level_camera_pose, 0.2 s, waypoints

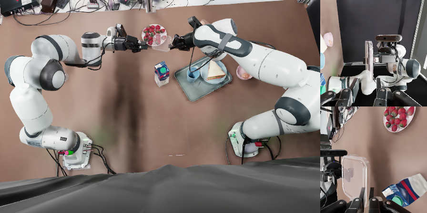R 55 973 603, -73 67 13, 65 75 -12, 10. L -93 988 619, 97 -15 -17, -15 -99 3, 35. Camera 1304, -1 97 26, 100 1 0
R514743401427567513565575488010 L477747405597485483485401503035

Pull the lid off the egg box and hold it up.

R514743401427566514565575487000 L484744404597485483485401503035
